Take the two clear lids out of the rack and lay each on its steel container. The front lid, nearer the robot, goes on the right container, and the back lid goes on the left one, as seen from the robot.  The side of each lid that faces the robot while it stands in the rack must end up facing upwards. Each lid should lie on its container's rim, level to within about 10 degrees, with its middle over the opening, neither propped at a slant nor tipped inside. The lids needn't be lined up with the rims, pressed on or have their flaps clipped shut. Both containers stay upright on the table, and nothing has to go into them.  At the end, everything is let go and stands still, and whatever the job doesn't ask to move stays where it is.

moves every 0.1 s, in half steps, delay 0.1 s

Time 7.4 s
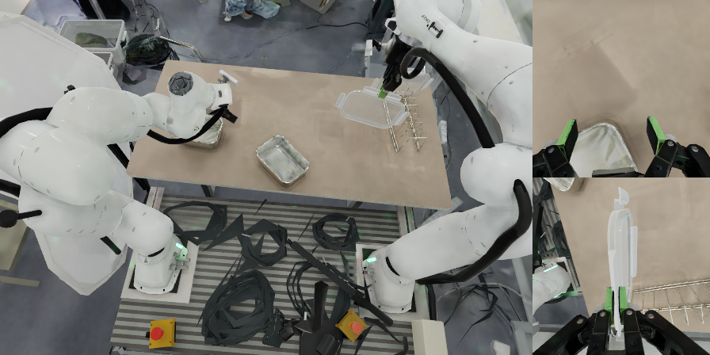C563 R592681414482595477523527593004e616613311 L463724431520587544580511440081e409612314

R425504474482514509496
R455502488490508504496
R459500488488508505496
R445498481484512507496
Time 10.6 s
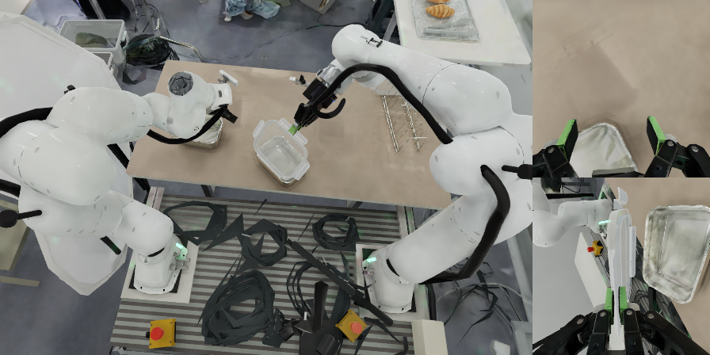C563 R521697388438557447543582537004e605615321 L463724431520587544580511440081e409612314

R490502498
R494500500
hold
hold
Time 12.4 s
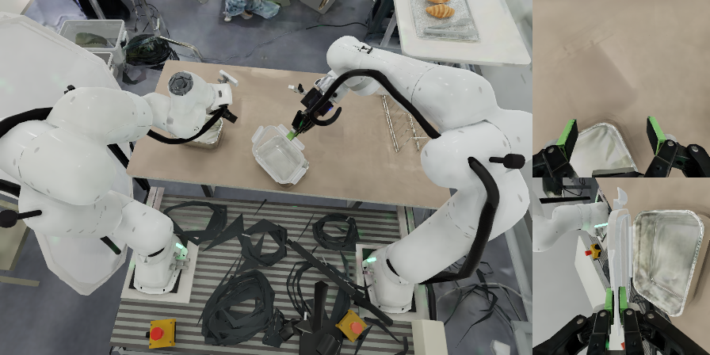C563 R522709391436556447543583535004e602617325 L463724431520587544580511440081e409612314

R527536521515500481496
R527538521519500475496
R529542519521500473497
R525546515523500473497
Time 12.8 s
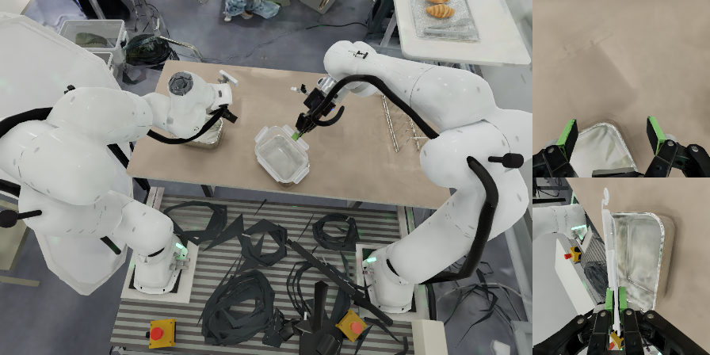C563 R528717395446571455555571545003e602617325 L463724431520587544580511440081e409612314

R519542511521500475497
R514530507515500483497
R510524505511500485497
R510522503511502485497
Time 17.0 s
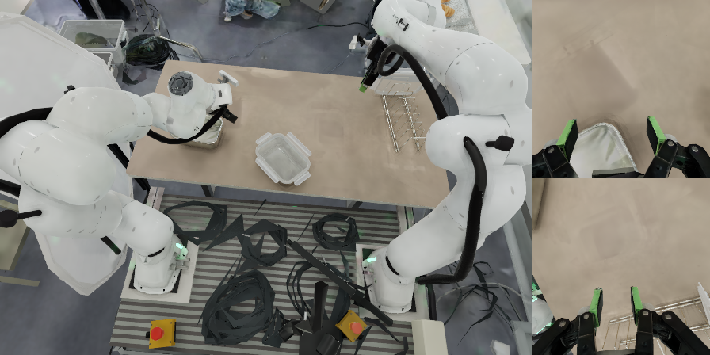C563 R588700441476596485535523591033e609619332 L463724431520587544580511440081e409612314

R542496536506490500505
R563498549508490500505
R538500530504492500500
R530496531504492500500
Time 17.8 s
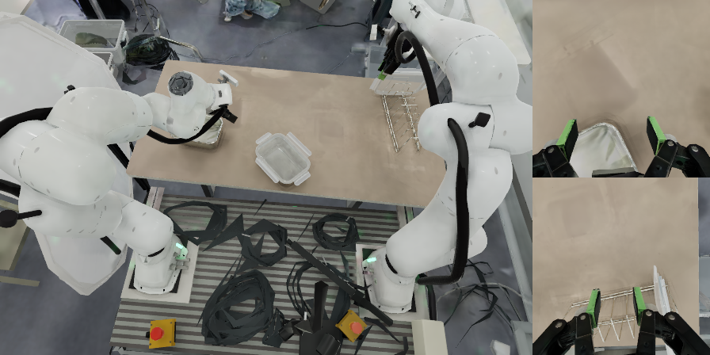C563 R606699456478597490522515597039e610625343 L463724431520587544580511440081e409612314

R544496534506490500505
R564498545506488500500
R537500528502492502500
R533498522504492500500
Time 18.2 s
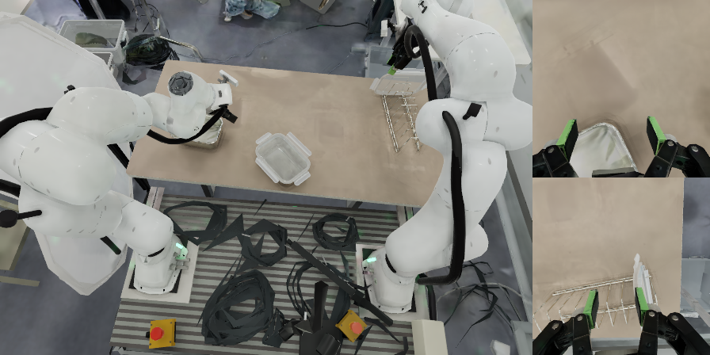C563 R616699463478597492515511598044e613628348 L463724431520587544580511440081e409612314

R551500521508488500500
R569502525508488500500
R545504518504492500500
R527502511504494500506
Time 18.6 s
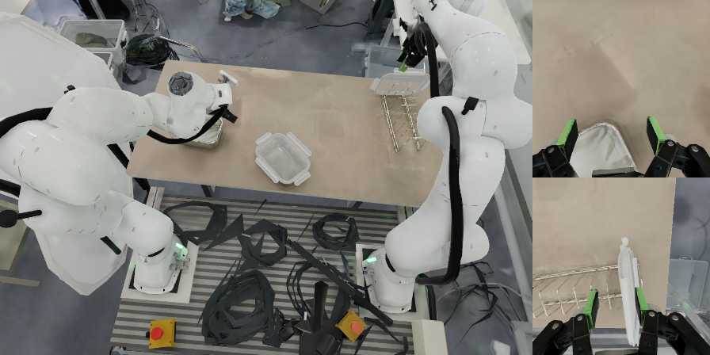C563 R627699466478598495507507599044e615631351 L463724431520587544580511440081e409612314

R528500505504494500506
R540504502504494500505
R530504503
R516504505502496500500
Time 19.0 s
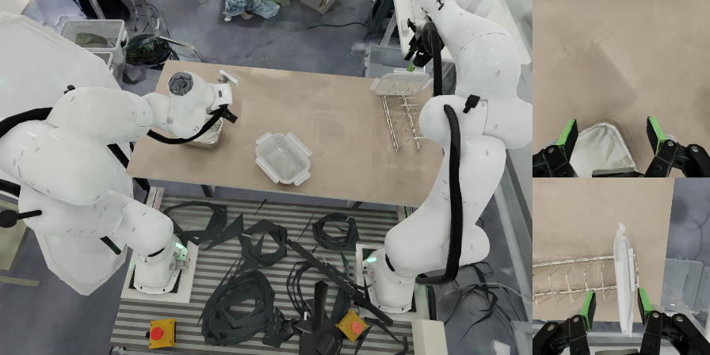C563 R633699467479598496503505600050e617632352 L463724431520587544580511440081e409612314

R514502505
R514502503502498500500
R514502505502498500500
R512502505502498500500
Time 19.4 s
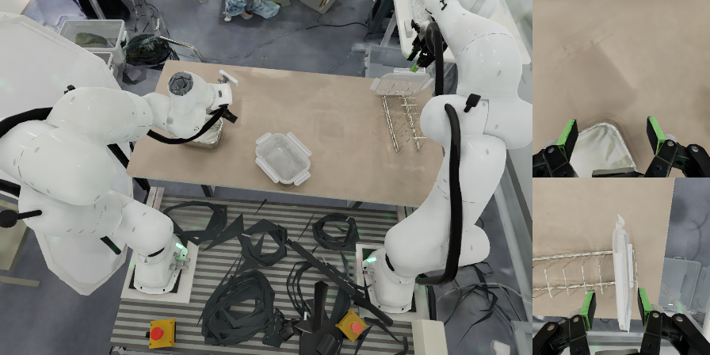C563 R636700467479598497501504600050e618632353 L463724431520587544580511440081e409612314

R514502505502498500500
R508500504
hold
hold
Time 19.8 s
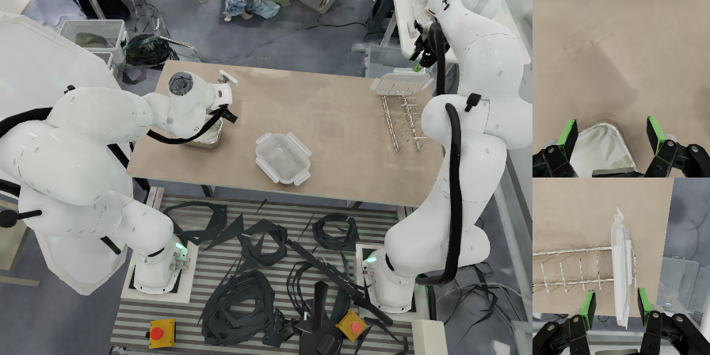C563 R638700467479598497500503600050e619633353 L463724431520587544580511440081e409612314

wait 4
R500514500502498500491
R502524500502498500491
R502524498502500500493
R500514498502500500493
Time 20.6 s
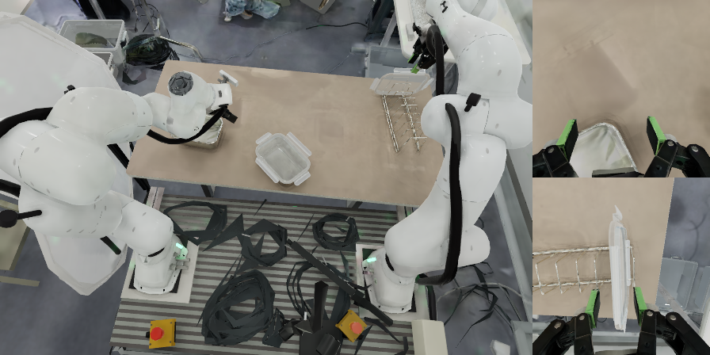C563 R638704468479598498500502600041e619633353 L463724431520587544580511440081e409612314

R498510498500498500493
R500516496500498500493
R502512498
R500510498502500500495
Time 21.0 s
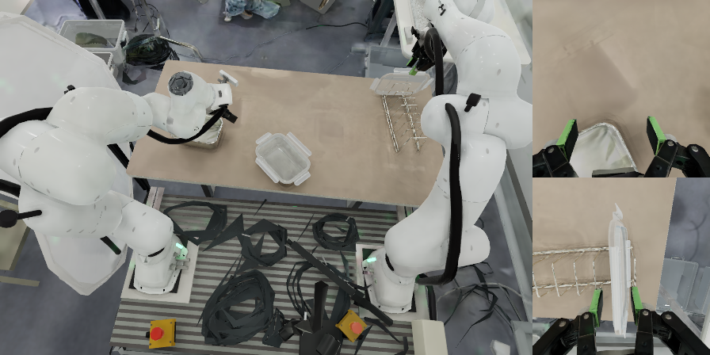C563 R638706468479598498499502600033e619633353 L463724431520587544580511440081e409612314

R498510498500500500495
R498512498500500500495
R500508498500500500472
R500504498500500500472
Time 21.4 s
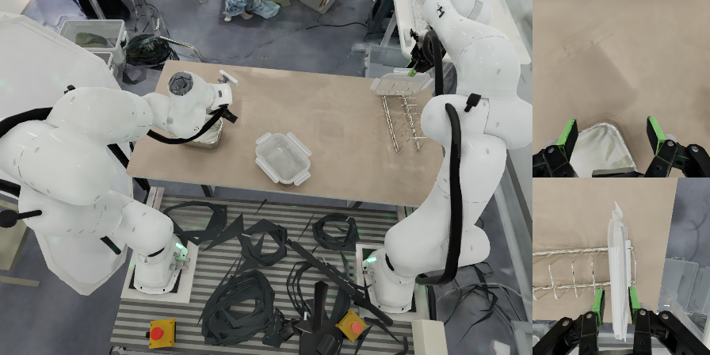C563 R638708468479598498500502600028e619633353 L463724431520587544580511440081e409612314

R500502498500500500472
R500500498500500500481
R500500498500500500491
hold
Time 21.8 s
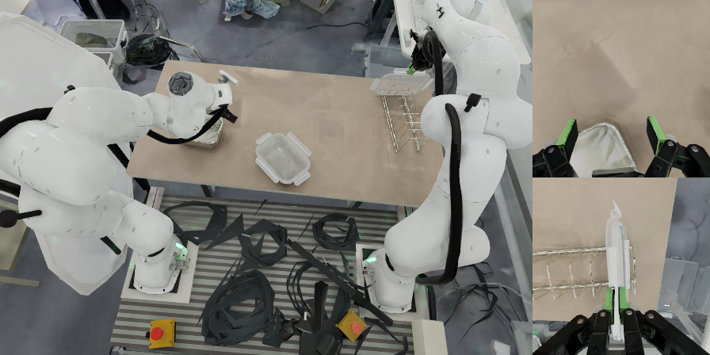C563 R638708468479598498500502600004e619632353 L463724431520587544580511440081e408612314

hold
R500484496 L490492497
R500466496 L478484493
R492440494 L471480489
R484430493 L475482487
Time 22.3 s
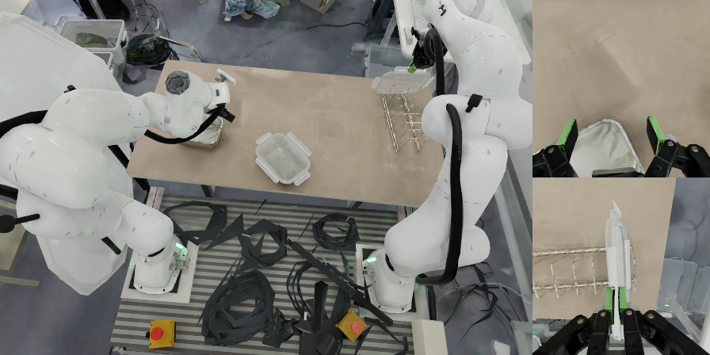C563 R637702467479598499500501600004e619632352 L460722430520587545580512441081e407612311

R484446495 L486490491
R480450495 L486492493
R476446495 L486490493
R468432494 L484488491
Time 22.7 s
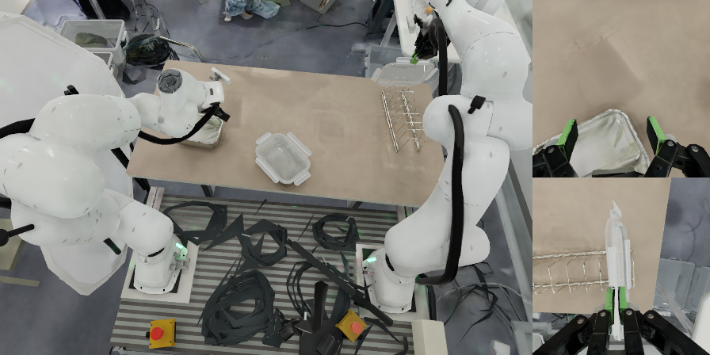C563 R633691467479598499500501600004e618630350 L457719429520587544580512441081e404612307

R480452495 L488492493
R474468493 L490492493
R458470492496504500497 L488490493
R439454487494504502497 L482486491
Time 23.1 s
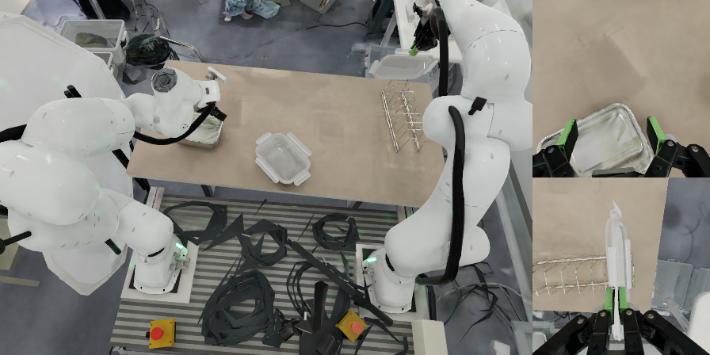C563 R626682465478598498501502600004e617630350 L454717428520587544580512441081e402613304

R465468490 L488492493
R465490490494506502497 L490494495
R447504489492508502497 L488492495
R423500484490508504497 L482488493
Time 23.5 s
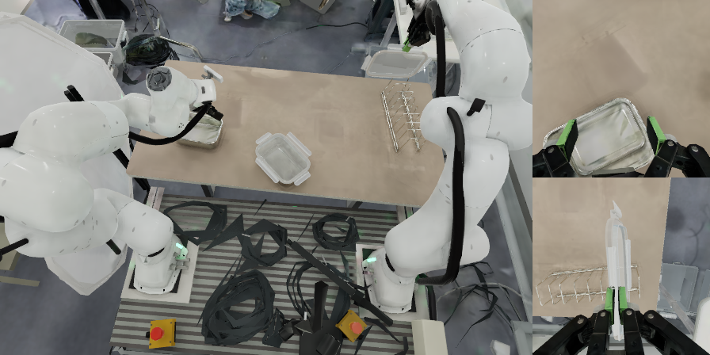C563 R616678463476597494504507600004e615629349 L452716427520587544580512441081e400613301

R453496486494506502497 L486492493
R459498486494506502497 L488494493
R445500485492508504497 L486492495
R421500482490510504497 L480486493
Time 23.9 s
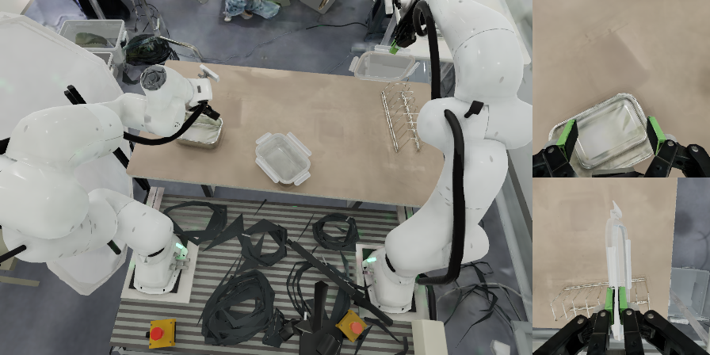C563 R604678460473596490509512599004e613629348 L449714426520587544580512441081e399614298

R453498488494506502497 L486490493
R459498486496506504497 L488494493
R447500485492508504497 L486492495
R425500482490510504497 L480488493
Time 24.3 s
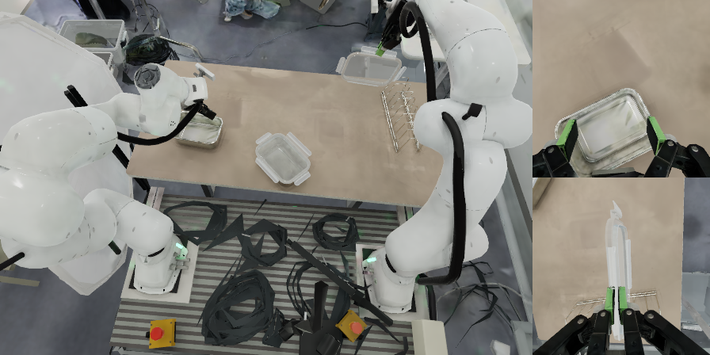C563 R593678457470595487514518597004e610628347 L446712425520587544580511441081e397615295

R451500490494506502497 L486490493
R457500490494506504497 L488494493
R447500485492508504497 L486492495
R423500480490508504497 L480488493
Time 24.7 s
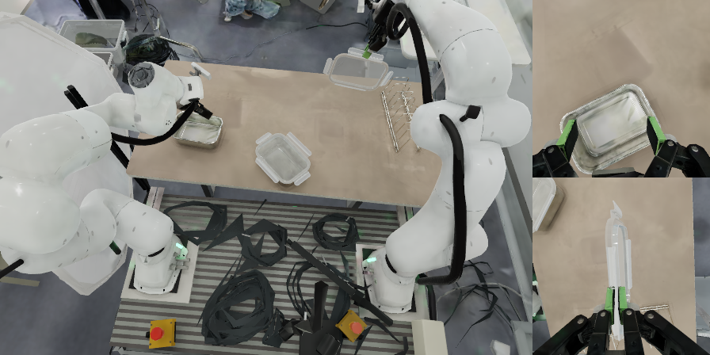C563 R581679454467593484519523595004e608628347 L443710424521587544580511441081e396616292

R451498488494506502497 L486490493
R459498490494506502497 L488494493
R447500487494508504497 L486492495
R423502482492508504497 L480488493
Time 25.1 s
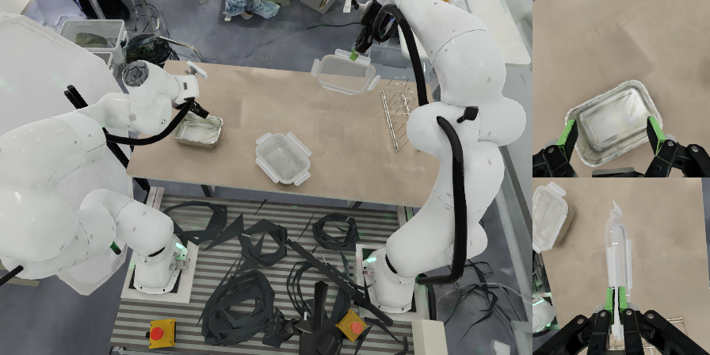C563 R569679451464591481523529593003e606628347 L441708423521587544580511441081e394617289

R451502490494506502497 L486490493
R459498490494508504497 L488494493
R445498487492510504497 L484492495
R425500482490508504497 L480488493
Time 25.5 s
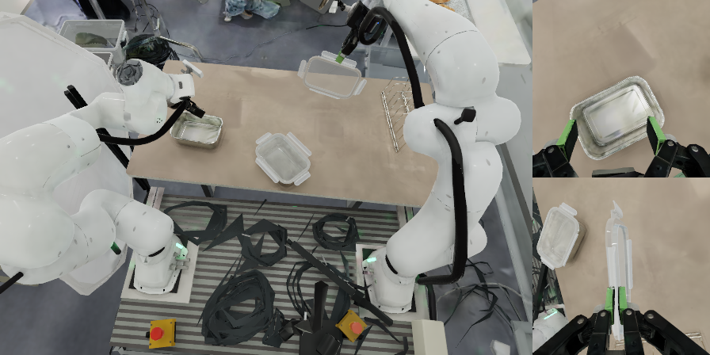C563 R558679449460589478527534590003e603628346 L438706422521587544580511441081e393618286

R451500490494506502497 L486492493
R458500494494506504497 L488494495
R445498489494508504497 L484492495
R423500482492508504497 L480486493
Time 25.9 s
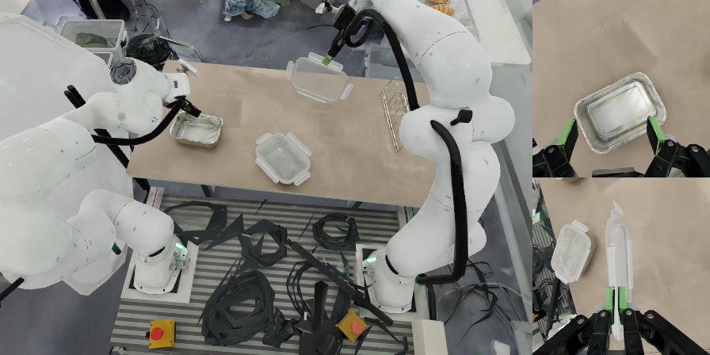C563 R546679446457587476530540587003e601628346 L435704421521587544580511441081e392620283

R449502490496506502497 L488490493
R458500492494508504497 L488492495
R447500489492510504497 L484492495
R425500484490508504497 L480488493
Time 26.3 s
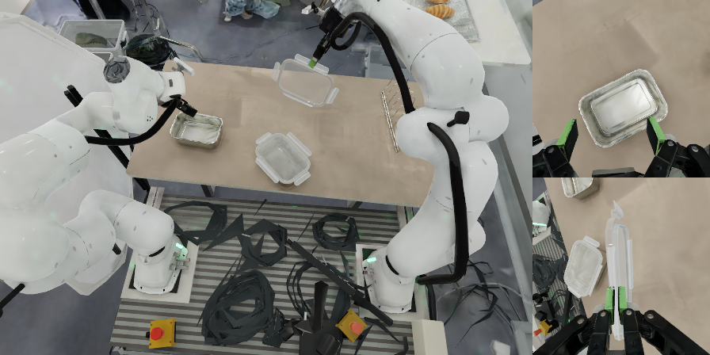C563 R535679443453584474534545583003e599629346 L432702420521587544580511441081e391621281

R450502492494506502497 L486492495
R456500494494506504497 L488492495
R445498489492508504497 L486490495
R423500482490508504497 L480486493
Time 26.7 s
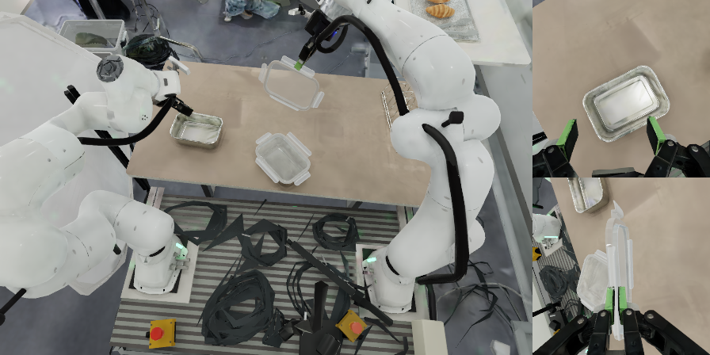C563 R523680440449581472537550578003e596630347 L430700419521587544580511441081e391622278

R450502492496506502497 L486492495
R458498494496506504497 L488494495
R447496489492508504497 L486492495
R423500482490510504497 L480486491
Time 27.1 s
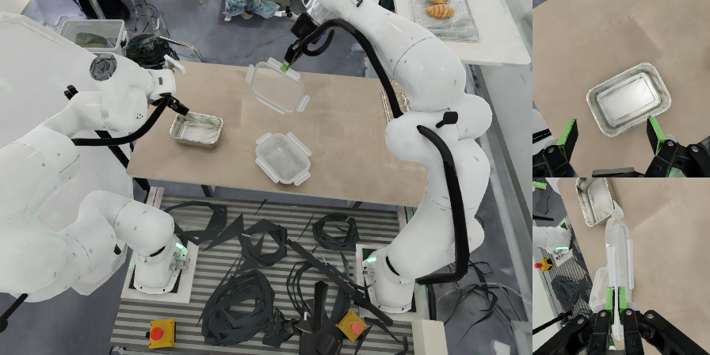C563 R512680437446579470539555574003e593631347 L427698419521587544580511441081e390624276

R448504493494506502497 L486490493
R456498494494506504497 L488492495
R447496491492508504497 L486492495
R425500484492510504497 L480488493
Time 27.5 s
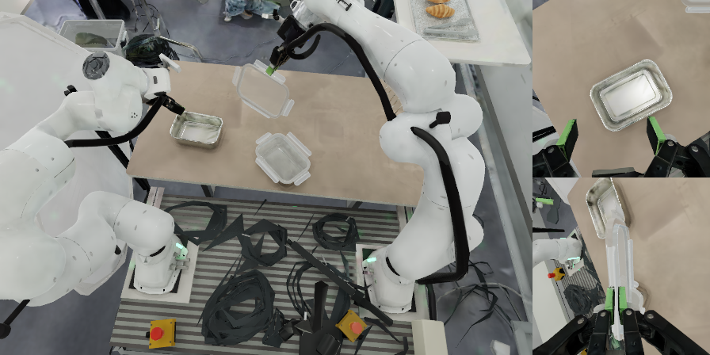C563 R500680435442576469542560568003e590633348 L424696418520587544580511441081e390625273

R447502491496506502497 L486490493
R456500492494506504497 L488492495
R447498491492508504497 L486490495
R425504486490510506497 L480486493
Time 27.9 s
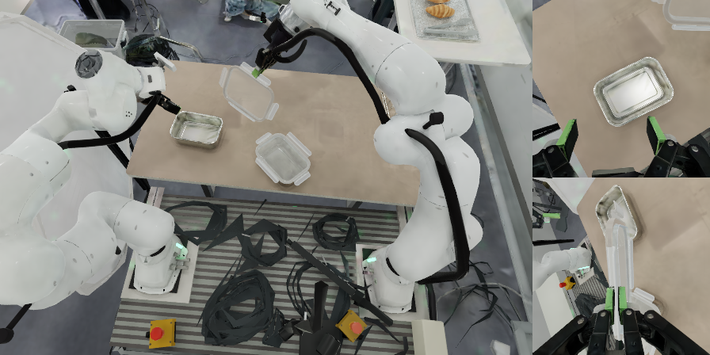C563 R489680432439573469544564563003e587634348 L421694417520587544580511441081e389627271

R447504491494506502497 L486492495
R456504494494506504497 L488494495
R447506491492508504497 L486492495
R425514484490510504497 L480486493
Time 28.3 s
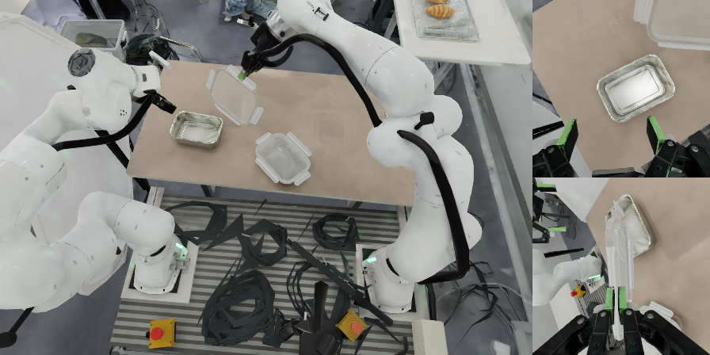C563 R477682430435569468545569557003e583637349 L419693416520587544580511441081e389628270

R449512490494506502497 L486490493
R456508494496506504497 L488492495
R450512492492508504497 L486492495
R427522486490510506497 L480488493
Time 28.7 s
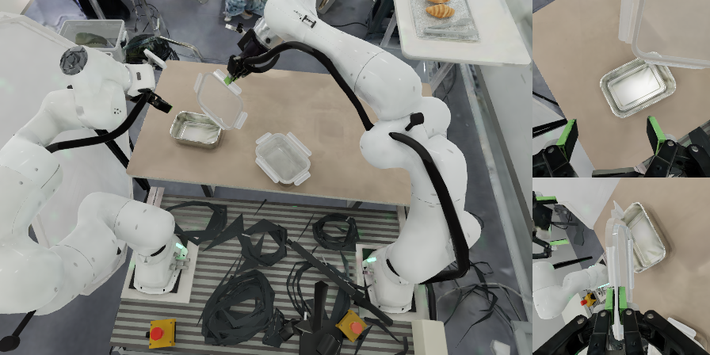C563 R466685427432566468547573551003e580640350 L416691415520587544580511441081e389629268

R450518492494506504497 L488492493
R460512494494506504497 L496498496
R451516490492508504497
R433530485492508504497
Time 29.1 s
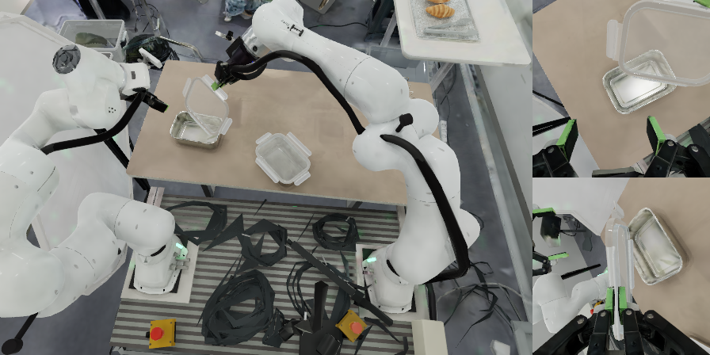C563 R455689424428562468547577544003e576643351 L414689414521587544580511441081e389630267

R452524492496506502497
R468510498496506502497
R474508497494506504497
R466518494496504504497
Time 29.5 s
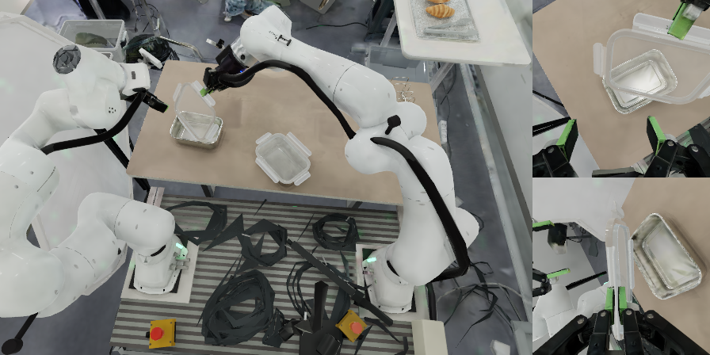C563 R447693423426560469547579539003e572647351 L414690414520587544580512440081e389630267

R472516495496504502497
R480504499
R484502499
R484506499498502502497
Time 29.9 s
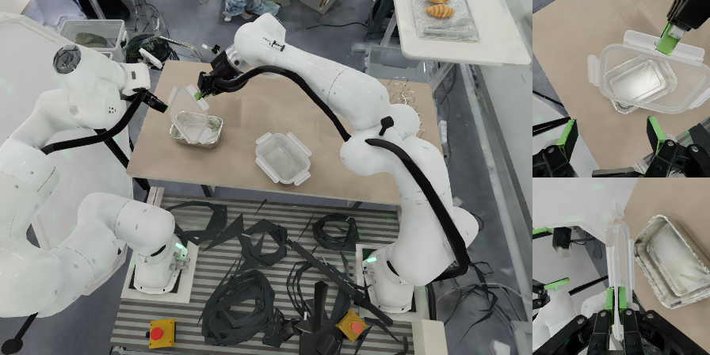C563 R442696422425558469547580537003e570649351 L414690414520587544580512440081e389630267

R484506499
R486504499498502502497
R486506499
R490504500
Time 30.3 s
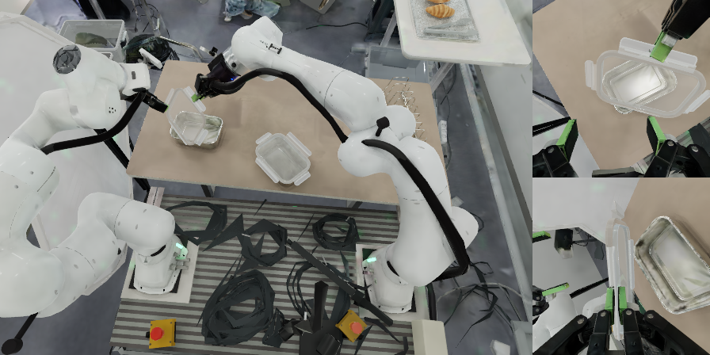C563 R440698421424557470547581535003e569651352 L414690414520587544580512440081e389630267

R494500500
R498496502
hold
hold
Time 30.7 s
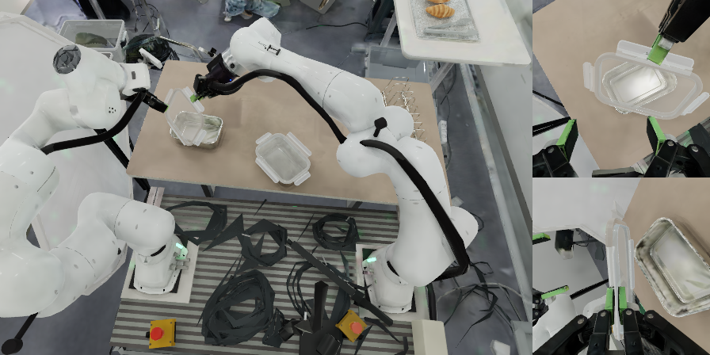C563 R439698421424557470547581535003e568651352 L414690414520587544580511440081e389630267

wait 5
R502518502498502500497
R504536506
R509546512
R511540513
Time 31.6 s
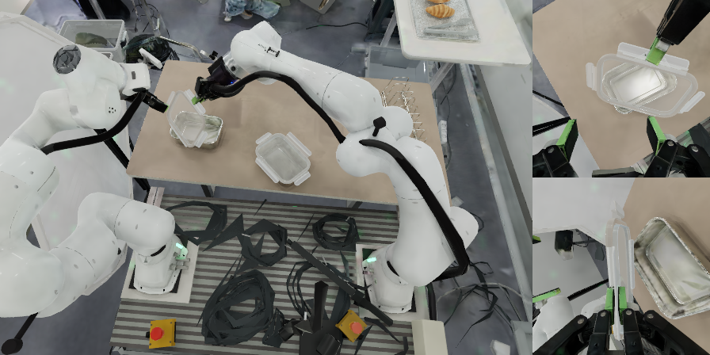C563 R440704422424557470547581534003e568652353 L414690414520587544580511440081e389630267

R519534515502500498497
R523536515506500496497
R525538517515500483497
R527538517521502471497
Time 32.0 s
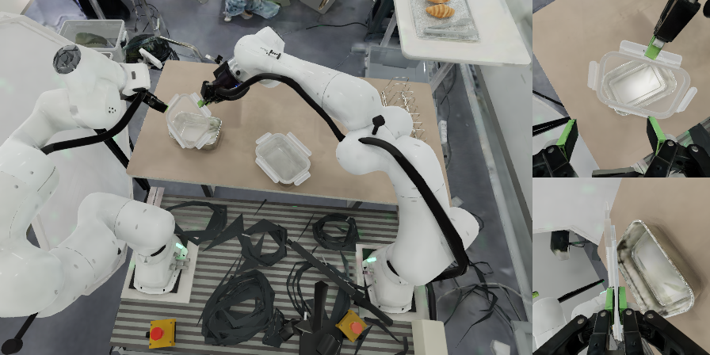C563 R444711426426562472551578537003e568653353 L414690414520587544580511440081e389630267

R521534513524502467497
R519534513524500469497
R519542515522500469497
R517538513520502469497
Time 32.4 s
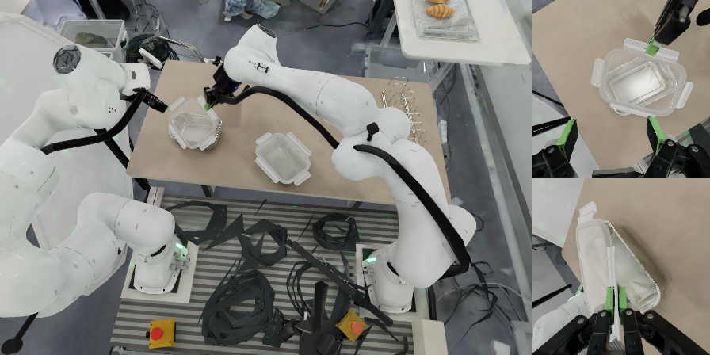C563 R449719429443580484566557549003e565653350 L414690414520587544580511440081e389630267

R506524508513502481497
R504520506513500483497
R508522510513500483497
R504524504513502481497
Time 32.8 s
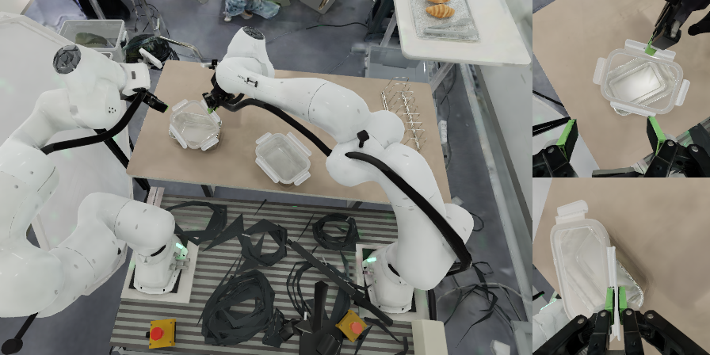C563 R450724430455589492573542553003e561654348 L414690414520587544580511440081e389630267

R500514500509500488497
R506510506507500490497
R506512506507500490497
R502516504509500488497
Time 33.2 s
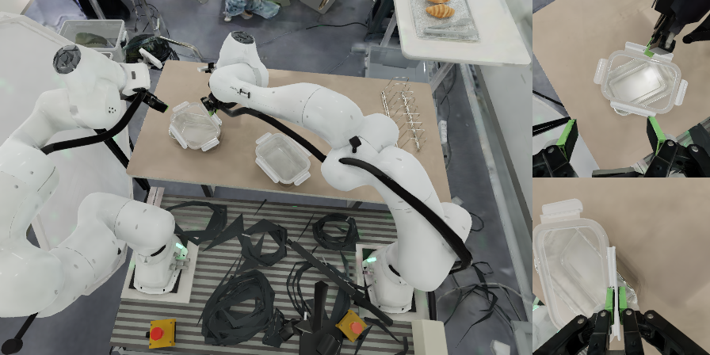C563 R451727430462592497576533555003e559656346 L414690414520587544580511440081e389630267

R500516502509500488497
R502508502506502492497
R504502502502502498514
R504500504502500500514
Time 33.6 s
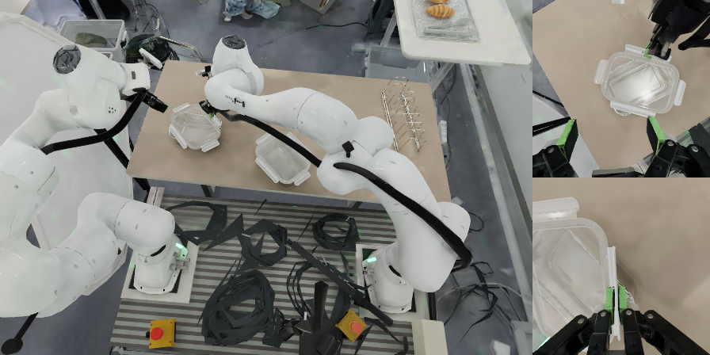C563 R450729430467594501578527556003e557658345 L414690414520587544580511440081e389630267

R502500502500500500514
hold
hold
hold
